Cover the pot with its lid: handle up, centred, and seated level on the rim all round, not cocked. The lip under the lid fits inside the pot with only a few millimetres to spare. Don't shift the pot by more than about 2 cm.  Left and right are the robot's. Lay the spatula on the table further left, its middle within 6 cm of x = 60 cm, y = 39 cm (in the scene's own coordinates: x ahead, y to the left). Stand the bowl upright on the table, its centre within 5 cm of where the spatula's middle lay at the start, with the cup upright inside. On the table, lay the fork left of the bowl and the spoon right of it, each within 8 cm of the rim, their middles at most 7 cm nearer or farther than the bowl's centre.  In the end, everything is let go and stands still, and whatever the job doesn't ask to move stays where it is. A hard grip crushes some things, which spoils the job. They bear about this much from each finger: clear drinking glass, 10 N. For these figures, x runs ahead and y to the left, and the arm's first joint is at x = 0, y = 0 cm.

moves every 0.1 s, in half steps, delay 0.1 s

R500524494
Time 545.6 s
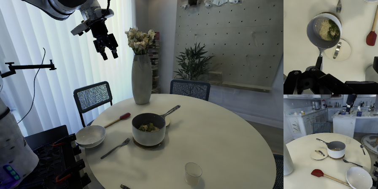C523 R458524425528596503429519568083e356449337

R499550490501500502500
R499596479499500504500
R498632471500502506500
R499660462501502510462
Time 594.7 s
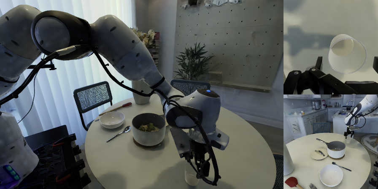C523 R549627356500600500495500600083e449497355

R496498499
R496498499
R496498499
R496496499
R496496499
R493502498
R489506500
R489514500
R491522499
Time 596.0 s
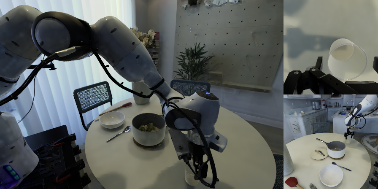C523 R546630356498600500495500600083e449498354

R508518499
R510516499
R511512500498500494484
R513512500498500494484
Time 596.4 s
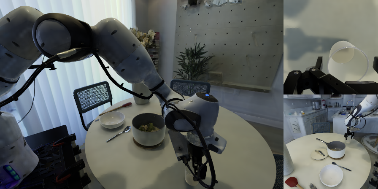C523 R546631356497600500495500600080e449498354

R511512500498500494487
R510512499
R508512499
R504512499
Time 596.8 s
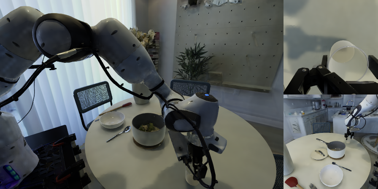C523 R547631356499600500495500600068e449498354

R502512499
R500512500
R497512499
R497512499
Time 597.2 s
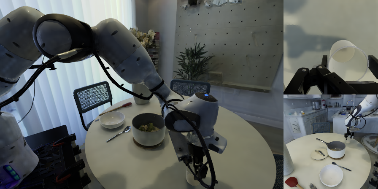C523 R548631356500600500495500600068e449498355

R497512499
R497512499
R497512499
R497484499
R497456499
R497438499
R497422499
R495428498
R485442495
R481456494
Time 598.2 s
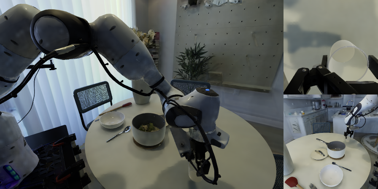C523 R550625357502600501495500600068e448496355

R476468493498500507500
R478470493498500507500
R478470493498500507500
R483470493
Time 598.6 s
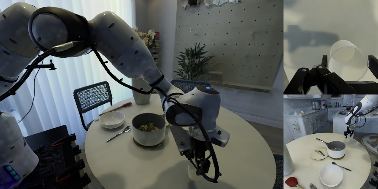C523 R549624356501600500495500600068e448495355

R488476496
R493486498
R496498499
R499506498
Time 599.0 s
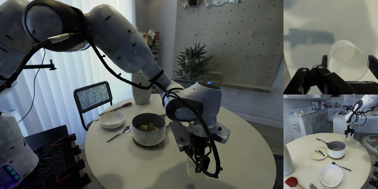C523 R547620356499600500495500600068e446492355

R502508499
R506506498
R508504499
R508504499
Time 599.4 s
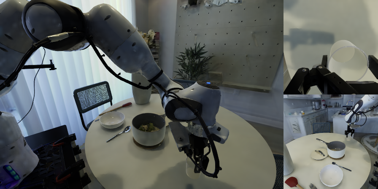C523 R546620356499600500494500600068e446491355

R508504499
R509504501
R509504501
R509504501
R505478502499498498500
R504452505499494498500
R486410520501488497500
R464374536502482499500
R425364565501474502500
R391368587501468504500
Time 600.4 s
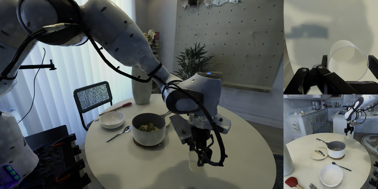C523 R548608359502600499488501599068e442485356

R360396607502466506500
R341424614502466506500
R334450614502466506500
R336466611501468504500
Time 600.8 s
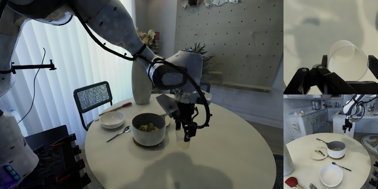C523 R535596375500600499475501597068e432473359

R341478609503468501500
R345484608502468499500
R349486606501468497500
R353486605501470497500
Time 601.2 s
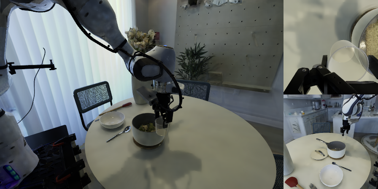C523 R512595396499600499457500591068e420463363

R354486604501470497500
R357484606501472497500
R359484605501472497500
R361486604501472497500
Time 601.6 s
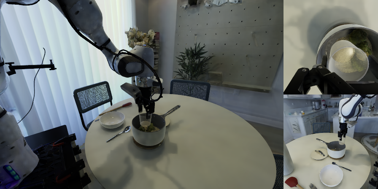C523 R492595414498600500443499582068e412459366

R363486604501474497500
R366488602501476496500
R369492604501478496500
R371496603501478496500
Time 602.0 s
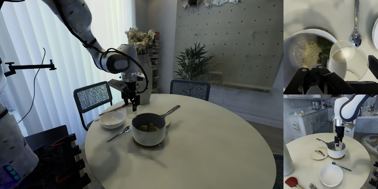C523 R473595433499600499432499573068e406457370

R373508602501478497500
R375516603501476497500
R385536596501476497500
R395556592502476499500
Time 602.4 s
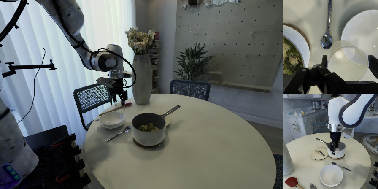C523 R454596450500600499422500563068e402457375

R417576576502478499500
R437588562502480499500
R465598544500484500500
R483602531501488502500
